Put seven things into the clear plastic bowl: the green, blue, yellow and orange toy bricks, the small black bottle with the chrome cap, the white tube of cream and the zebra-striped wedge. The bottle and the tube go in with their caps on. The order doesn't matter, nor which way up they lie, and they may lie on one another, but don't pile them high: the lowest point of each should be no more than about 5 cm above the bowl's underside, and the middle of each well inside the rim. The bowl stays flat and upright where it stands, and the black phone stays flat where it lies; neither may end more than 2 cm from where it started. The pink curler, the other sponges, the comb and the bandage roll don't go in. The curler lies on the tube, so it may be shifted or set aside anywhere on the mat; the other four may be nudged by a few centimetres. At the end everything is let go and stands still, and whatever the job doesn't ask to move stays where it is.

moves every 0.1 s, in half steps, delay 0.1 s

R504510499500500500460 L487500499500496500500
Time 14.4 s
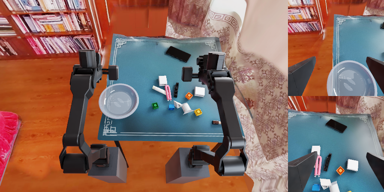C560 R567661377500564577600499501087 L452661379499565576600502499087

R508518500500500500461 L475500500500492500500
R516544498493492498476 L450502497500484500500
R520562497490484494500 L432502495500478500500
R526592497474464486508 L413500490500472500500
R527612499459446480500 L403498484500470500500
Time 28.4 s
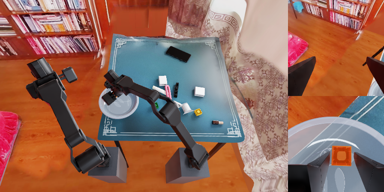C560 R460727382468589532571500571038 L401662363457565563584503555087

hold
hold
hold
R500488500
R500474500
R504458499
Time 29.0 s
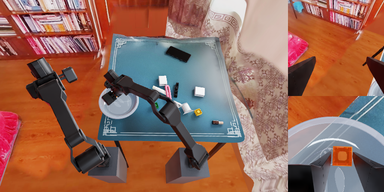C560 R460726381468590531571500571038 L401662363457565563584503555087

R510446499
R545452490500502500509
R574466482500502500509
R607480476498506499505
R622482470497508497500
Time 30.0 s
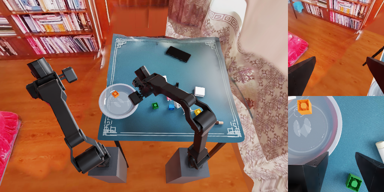C560 R507711371477592531581500559047 L401662363457565563584503555087

R633498465492518494500
R633500465492518494500
R633502465492518494500
R633504465493518496500
R634506467495518495500
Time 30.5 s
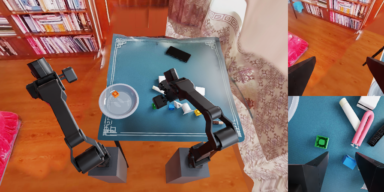C560 R537710363485595528589500546047 L401662363457565563584503555087

R632508467495514495500
R631510465495514495500
R624512467497510495500
R618516469497508497500
R595520475
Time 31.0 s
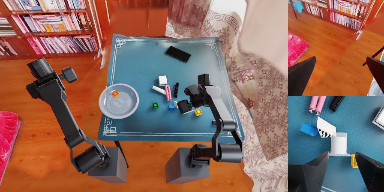C560 R569712355491596526594499535047 L401662363457565563584503555087

R574520482
R544524488
R523520494
R508510498
R502504499
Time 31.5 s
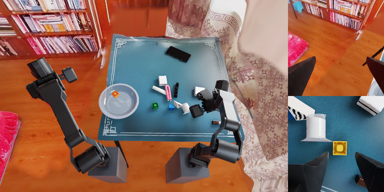C560 R582716351491596525594500535047 L401662363457565563584503555087

hold
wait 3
R499512502
R496524507
R494540510
R495552512
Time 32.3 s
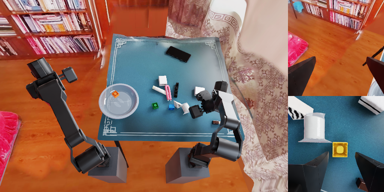C560 R582720352491596525594500535047 L401662363457565563584503555087

R494544510
R498530507
R499512504501500498495
R500504500499500498495
R500502500500500500490
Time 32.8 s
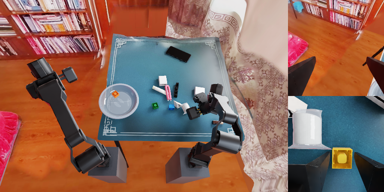C560 R581728353491596525594499535042 L401662363457565563584503555087

R500500500500500500490
R500498500500500500490
R500500500500500500490
R501500502500500500495
R501500502500500500490
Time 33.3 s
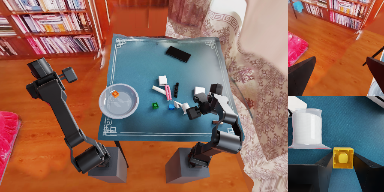C560 R581728353492596525594499535029 L401662363457565563584503555087

R498502499500500500495
R499500498500500500495
R499502498500500500495
R500500500500500500505
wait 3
R500488500
R500476500
